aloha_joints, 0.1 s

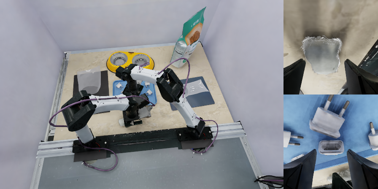R joints 49 134 111 -67 0 77, 268 50 24, -1 -1 -100, -48 -88 2, 54. L joints -64 98 57 -49 -1 20, 121 88 22, 0 1 -100, -99 -10 0, 66. Camera -190 12 889, 49 -3 -87, -10 -99 -2
[-1.121, 1.714, 1.000, -0.859, -0.012, 0.349, 0.78, 0.861, 2.340, 1.931, -1.171, 0.001, 1.348, 0.63]

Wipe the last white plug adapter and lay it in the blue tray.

[-1.120, 1.654, 0.985, -0.859, -0.010, 0.350, 0.77, 0.861, 2.301, 1.919, -1.172, -0.002, 1.348, 0.64]
